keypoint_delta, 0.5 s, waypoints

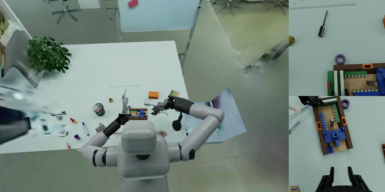R 72 1239 592, -40 90 19, 25 -9 96, 31. L -152 1296 584, 0 87 49, 100 0 -1, 24. Camera 1345, 0 86 52, 100 0 0

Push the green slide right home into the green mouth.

R500500500499500496501499504 L517501499477500500524500499
